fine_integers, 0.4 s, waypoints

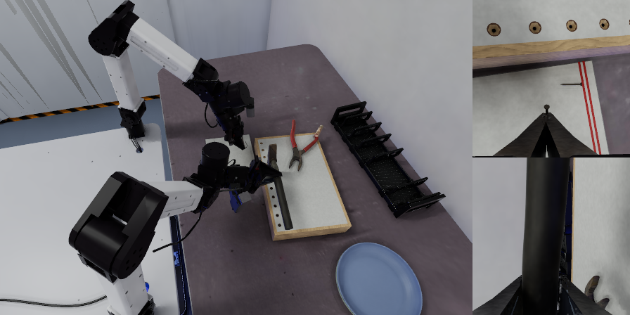R 393 -62 134, 98 -9 -20, -19 9 -98, 21. L 340 100 70, 34 -37 -86, -24 -92 30, 0. Camera 209 -374 719, 13 55 -82, 97 -23 0
39342,-6249,13359,-12431,14686,-11247,2061,34002,10033,7036,27228,-2556,5430,32

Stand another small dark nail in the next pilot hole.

39283,-6183,13381,-12343,14741,-11279,0,35486,7625,8536,24905,-5699,8523,0
